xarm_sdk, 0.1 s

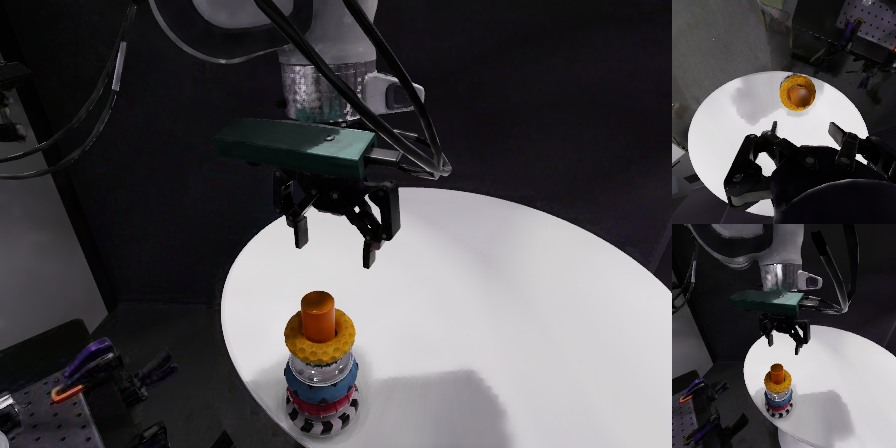R 440 -221 232, 0 0 -100, -31 95 -1, 88. Camera 190 -491 481, 60 64 -49, 72 -69 -2
arm.set_servo_cartesian([439.9, -220.8, 232.1, -179.7, 0.2, -161.9])
arm.set_gripper_position(850)

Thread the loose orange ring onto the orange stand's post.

finish()
